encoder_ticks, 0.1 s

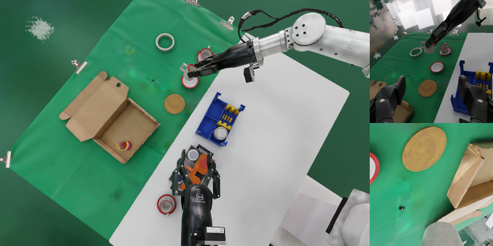R joints 34 42 -116 68 106 -35 -122, 548 -195 201, 68 52 -52, -17 80 57, 55. L joints -1 -68 99 -114 -126 30 4, 369 74 355, 49 -78 -40, -87 -42 -25, 69. Camera 402 84 886, 8 -13 -99, -83 -55 0
2438,2522,725,2821,3258,1652,660,55,2040,1276,3180,753,615,2395,2094,69

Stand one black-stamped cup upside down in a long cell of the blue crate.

2383,2511,800,2822,3354,1620,626,40,1904,1303,3270,754,708,2402,2088,67
